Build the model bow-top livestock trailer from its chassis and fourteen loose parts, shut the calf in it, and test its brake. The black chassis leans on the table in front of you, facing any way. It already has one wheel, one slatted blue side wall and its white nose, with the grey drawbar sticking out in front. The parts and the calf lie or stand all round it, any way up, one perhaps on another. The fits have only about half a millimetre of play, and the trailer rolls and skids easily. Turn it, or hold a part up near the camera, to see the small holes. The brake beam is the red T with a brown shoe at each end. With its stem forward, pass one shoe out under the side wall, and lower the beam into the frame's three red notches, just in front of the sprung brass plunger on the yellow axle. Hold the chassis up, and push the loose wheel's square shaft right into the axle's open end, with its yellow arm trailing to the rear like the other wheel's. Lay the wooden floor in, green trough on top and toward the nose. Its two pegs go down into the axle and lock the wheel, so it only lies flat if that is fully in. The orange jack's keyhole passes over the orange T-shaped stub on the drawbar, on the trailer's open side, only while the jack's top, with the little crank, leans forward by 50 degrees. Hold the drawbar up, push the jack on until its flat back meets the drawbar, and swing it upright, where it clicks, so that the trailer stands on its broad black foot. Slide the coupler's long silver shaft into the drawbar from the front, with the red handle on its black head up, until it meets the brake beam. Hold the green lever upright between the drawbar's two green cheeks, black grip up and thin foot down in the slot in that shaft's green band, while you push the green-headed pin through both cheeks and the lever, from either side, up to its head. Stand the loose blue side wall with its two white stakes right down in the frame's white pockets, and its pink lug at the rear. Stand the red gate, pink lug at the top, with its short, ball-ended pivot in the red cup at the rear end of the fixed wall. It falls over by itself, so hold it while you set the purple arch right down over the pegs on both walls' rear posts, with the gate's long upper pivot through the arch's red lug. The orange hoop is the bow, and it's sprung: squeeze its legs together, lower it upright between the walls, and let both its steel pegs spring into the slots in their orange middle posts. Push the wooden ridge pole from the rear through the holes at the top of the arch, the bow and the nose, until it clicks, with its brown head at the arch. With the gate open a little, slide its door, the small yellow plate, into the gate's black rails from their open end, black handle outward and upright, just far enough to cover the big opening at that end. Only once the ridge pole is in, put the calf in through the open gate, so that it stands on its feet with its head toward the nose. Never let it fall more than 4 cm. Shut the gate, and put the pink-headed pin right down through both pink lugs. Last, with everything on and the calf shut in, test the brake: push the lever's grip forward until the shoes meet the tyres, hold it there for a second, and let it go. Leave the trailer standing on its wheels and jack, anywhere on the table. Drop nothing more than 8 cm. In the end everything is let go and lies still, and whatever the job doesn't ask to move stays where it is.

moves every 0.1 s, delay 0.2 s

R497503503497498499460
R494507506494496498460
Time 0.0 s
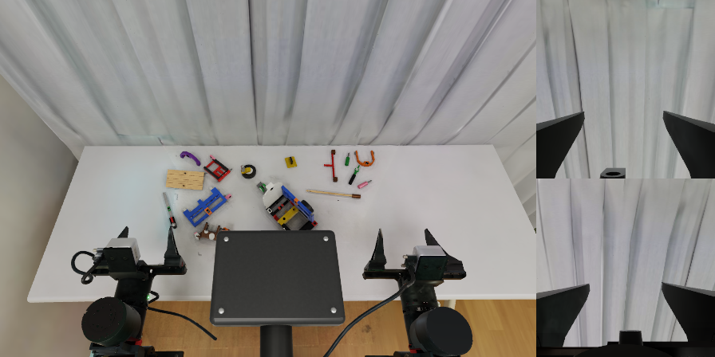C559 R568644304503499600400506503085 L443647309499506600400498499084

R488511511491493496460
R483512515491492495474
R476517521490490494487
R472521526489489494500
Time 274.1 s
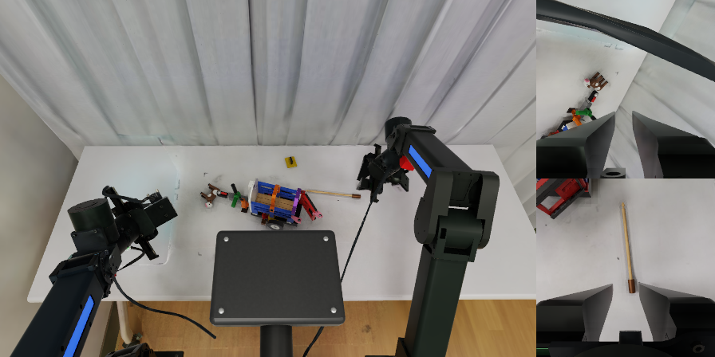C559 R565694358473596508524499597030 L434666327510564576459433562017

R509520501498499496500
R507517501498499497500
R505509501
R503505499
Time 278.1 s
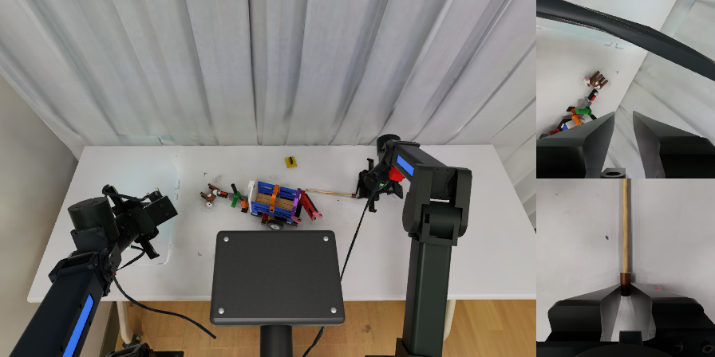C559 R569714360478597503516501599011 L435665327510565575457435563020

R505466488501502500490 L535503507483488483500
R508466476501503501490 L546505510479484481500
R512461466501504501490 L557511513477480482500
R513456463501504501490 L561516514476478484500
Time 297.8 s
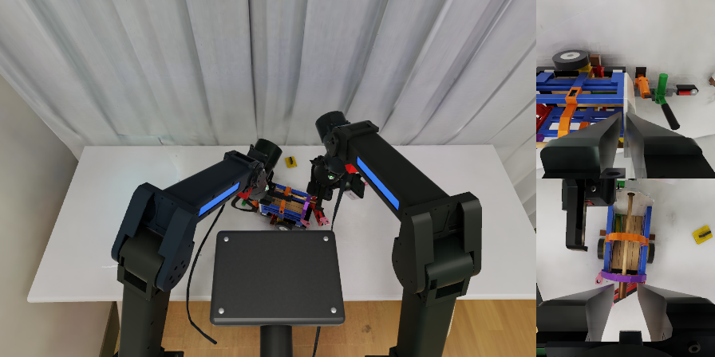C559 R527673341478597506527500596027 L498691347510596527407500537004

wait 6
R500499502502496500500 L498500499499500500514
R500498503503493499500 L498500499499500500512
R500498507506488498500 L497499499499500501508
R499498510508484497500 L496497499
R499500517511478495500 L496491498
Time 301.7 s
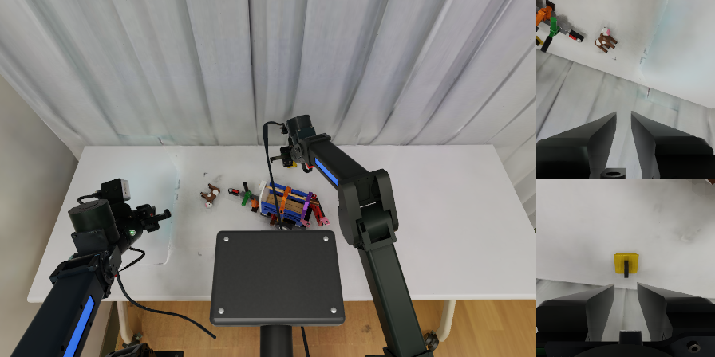C559 R522704391489586551402500479027 L435665328509564576405528488015

hold
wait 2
R499507502
R499513505
R500511503
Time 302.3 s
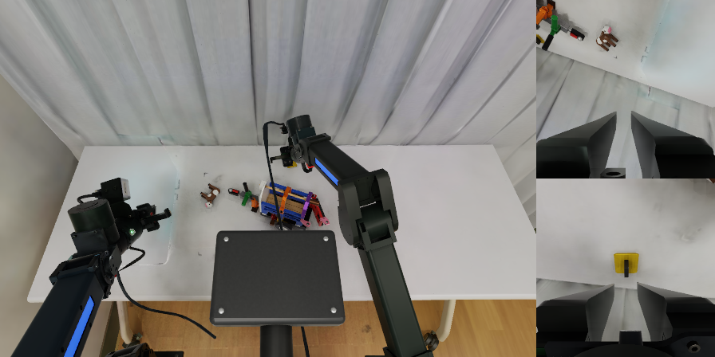C559 R522704392489585551402500479027 L435665328509564576405529488015

R500510503
R499508505
R499509504
R500507501
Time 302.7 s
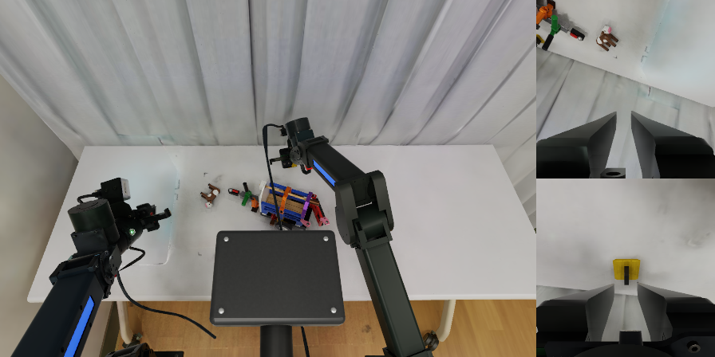C559 R522708393489585551402500479027 L435665328509564576405529488015

R500505502
R499504504
R499506504
R500506502
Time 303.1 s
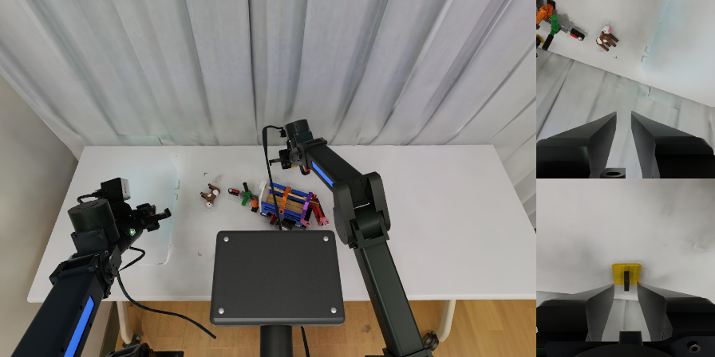C559 R521711394489585551402500479027 L435665328509564576405529488015

R500506501
R500504500499501500473
R500502499499501500473
R500501499499500500486
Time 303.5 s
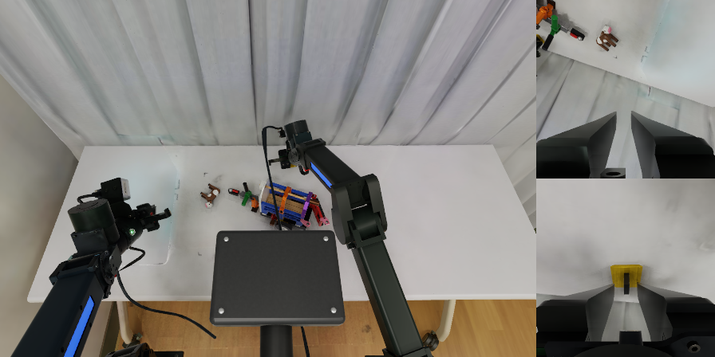C559 R521713396489585552402500479020 L435665328509564576405529488015

R500501499499500500495
R500501498499500500495
R500501498499500500495
hold
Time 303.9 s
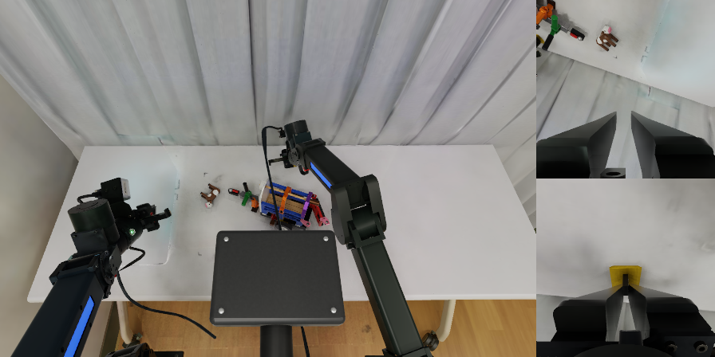C559 R521713396489585551402500479006 L435665328509564576405529488015

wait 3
R500494499
R500487498
R503479499
R505472501
R519475491498502503495
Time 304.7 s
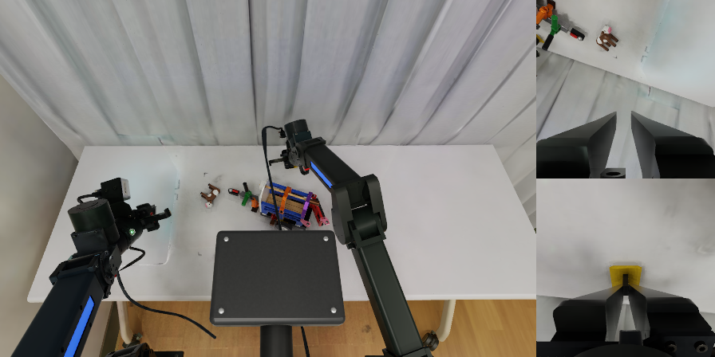C559 R521712394490586549402501479006 L435665328509564576405529488015

R532482481494504505495
R543486467485509510495
R544487456477514515495
R534489448471518520495
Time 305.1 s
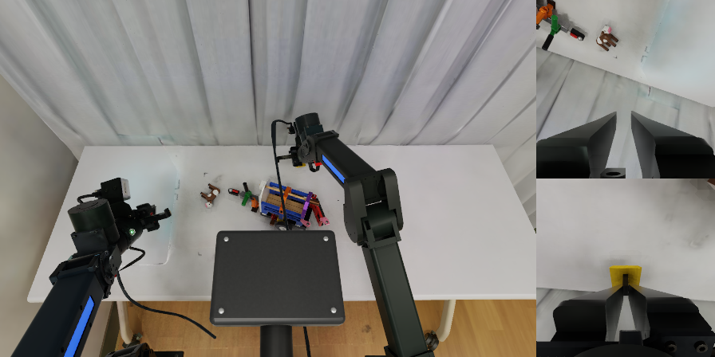C559 R529704388488589543402495482006 L435665328509564576405529488015

R527492446468521521495
R520495446467523521495
R515495448467524521495
R512496450468525520495
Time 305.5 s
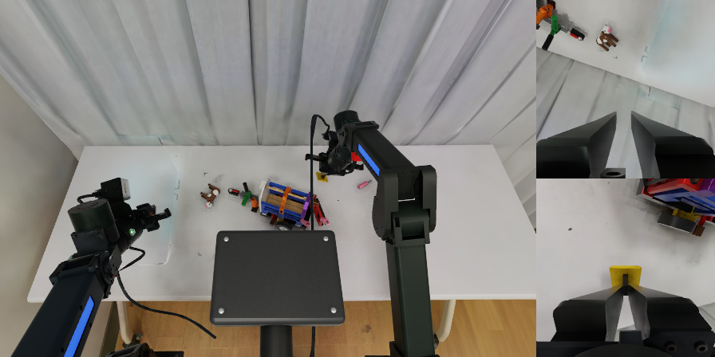C559 R544701371474596513405473512006 L435665328509564576405529488015

R509498451467526519495
R506499452467527519495
R503499452467528519495
R499499453468528518495
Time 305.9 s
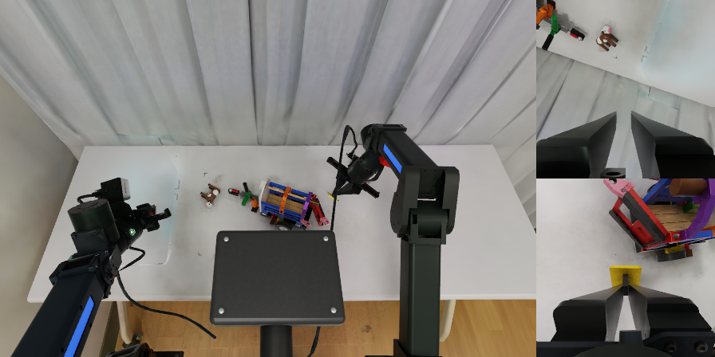C559 R550700352452587486423466554006 L435665328509564576405529488015

R497499455469527518495
R492499461473524515495
R488500466477522513495
R484502475484516509495
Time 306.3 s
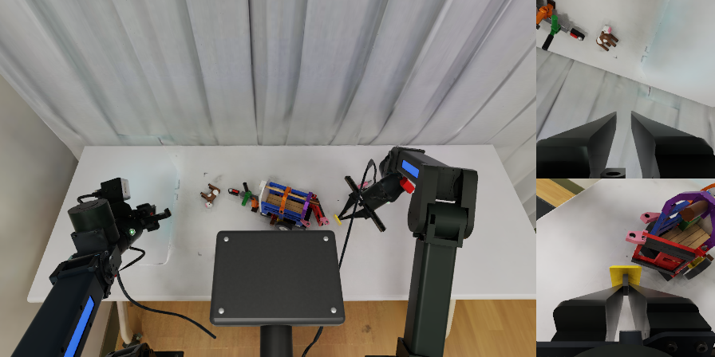C559 R551702334429566475453483587006 L435665328509564576405529488015

R482504482490511506495
R485501495495506503495
R488498504498503502495
R493495509
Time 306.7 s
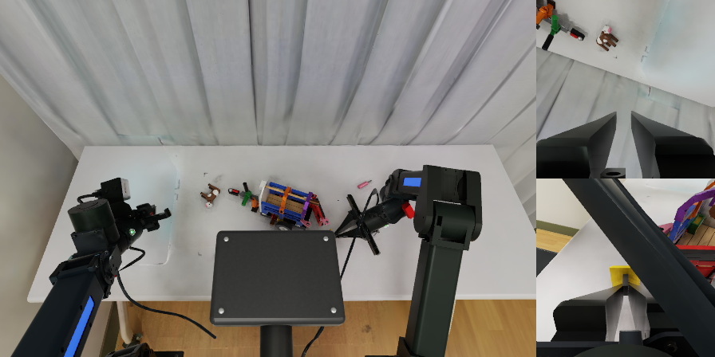C559 R546704323419554476470498596006 L435665328509564576405529488015

R495495509
R497495505
R498496500
R499496498497501501495
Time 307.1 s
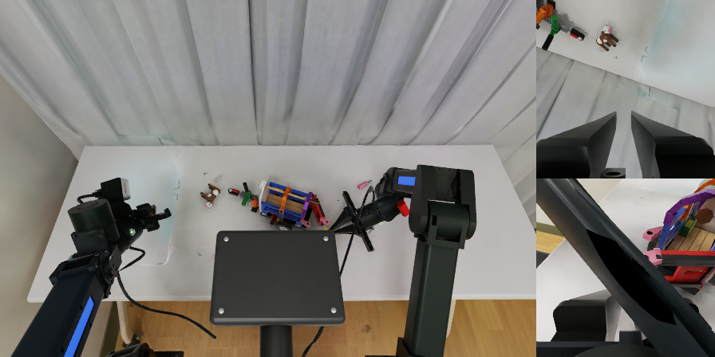C559 R543704326419554478472497596006 L435665328509564576405529488015

R499497498
R499497498
R499497498
R499497499
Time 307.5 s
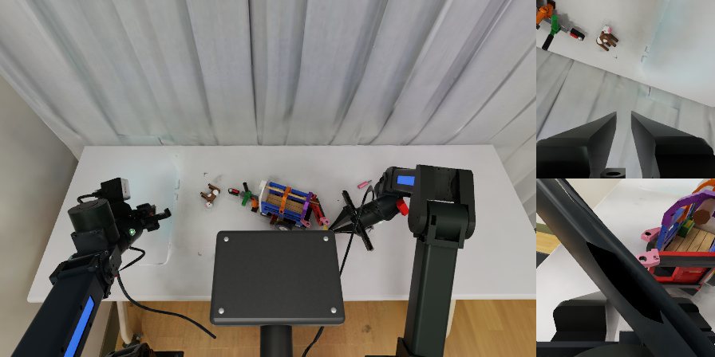C559 R543703326418553477472497596006 L435665328509564576405529488015

R500498499
hold
hold
hold
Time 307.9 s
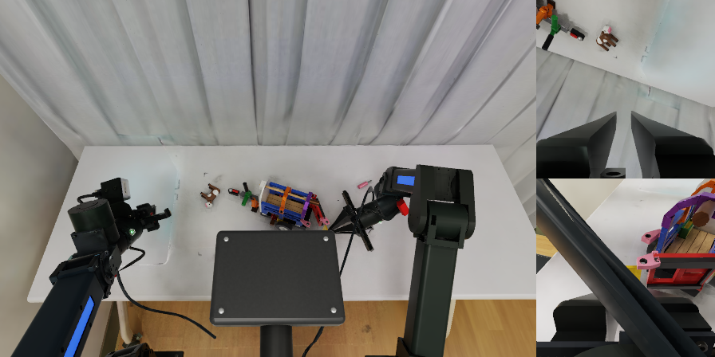C559 R543703326418552477472499596006 L435665328509564576405529488015

R500498501
R500497503
R500497504
R499497505501499500495
R499498503
hold
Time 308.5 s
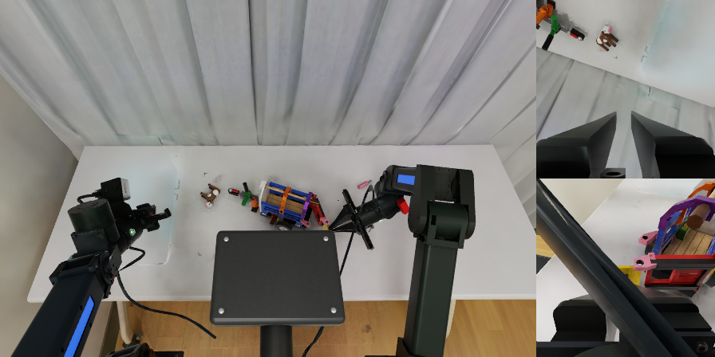C559 R543702327418552477472499596006 L435665328509564576405529488015

R499501500
R499501502
R499501503
R499501504
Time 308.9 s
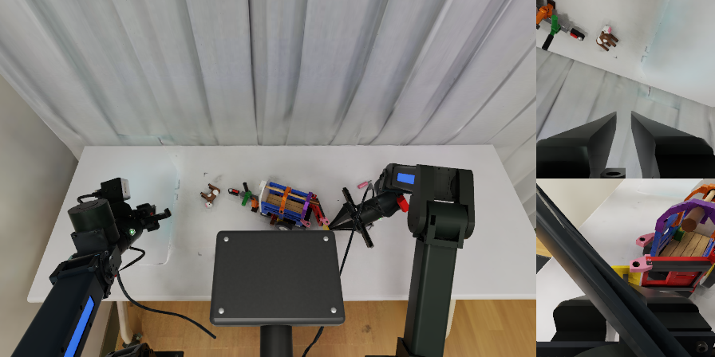C559 R543701328418552477472499596006 L435665328509564576405529488015

R498500504
R498500504
R498500504
R499500503
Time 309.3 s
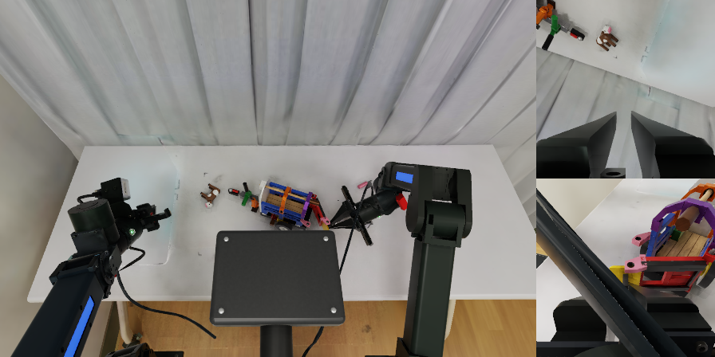C559 R542701329418553477472498596006 L435665328509564576405529488015

hold
hold
hold
hold
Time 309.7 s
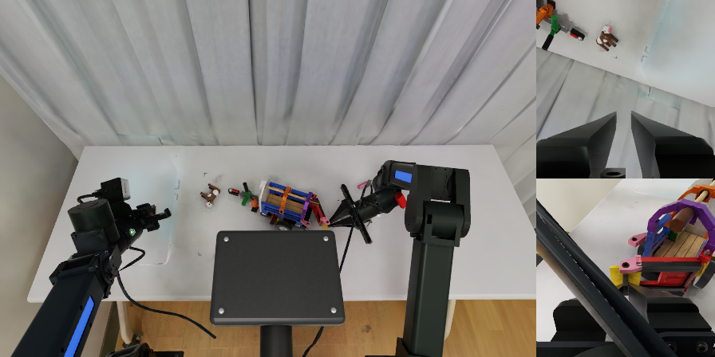C559 R542701330418552477472498596006 L435665328509564576405529488015

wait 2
R499500505
R498500510
R497500511
R498500508
R498500506500499499495
R499500506
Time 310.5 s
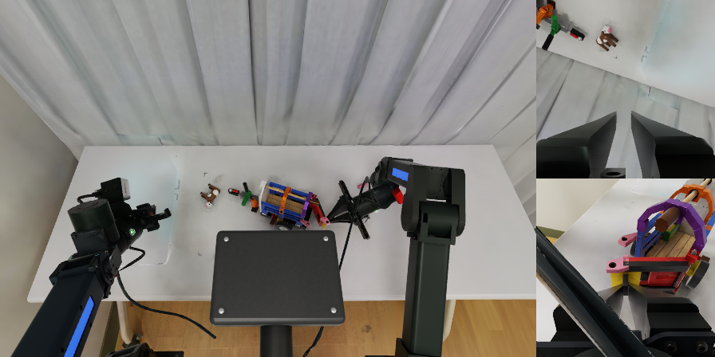C559 R541701334418552477472498596006 L435665328509564576405529488015

R499500507
R499500506
R499500504
hold
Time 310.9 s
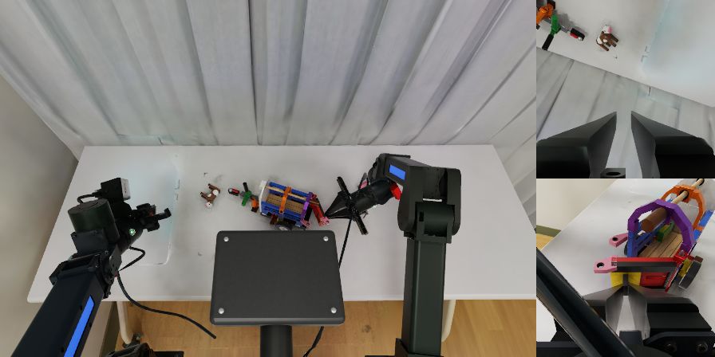C559 R540701337418553477471498596006 L435665328509564576405529488015

hold
hold
hold
R501501499499499499515
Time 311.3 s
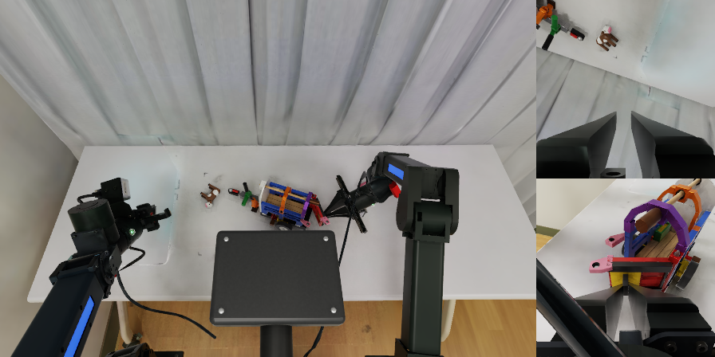C559 R540701337419553476471498596006 L435665328509564576405529488015

R501501500499499499515
R501501499500500499512
hold
hold
R500499502
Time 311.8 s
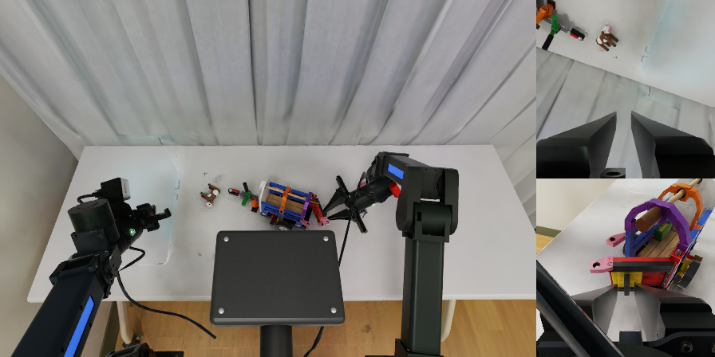C559 R540701337419553475471500596020 L435665328509564577405529488015

hold
hold
hold
R506497501
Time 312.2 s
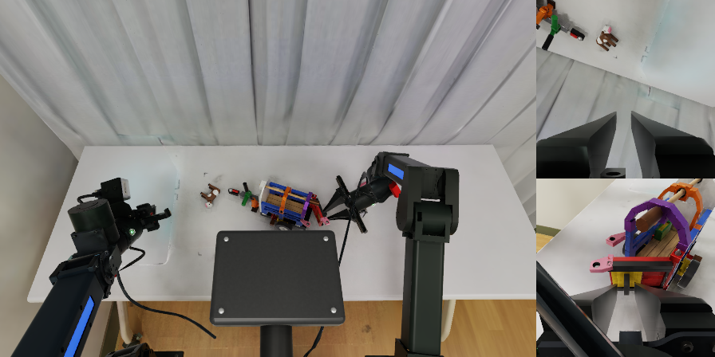C559 R540701337419553476471499596020 L435665328509564577405529488015

R512493502
R514486499500498499500
R514483494501497498500
R507475483507491493479
